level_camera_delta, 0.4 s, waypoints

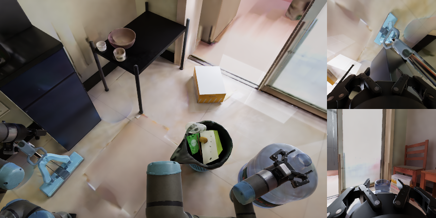R 573 790 264, 91 1 41, 41 -3 -91, 87. L -620 856 428, 1 89 45, -100 0 3, 88. Camera 1278, 0 83 55, 100 0 0

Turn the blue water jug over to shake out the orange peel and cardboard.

R484491491501503506501
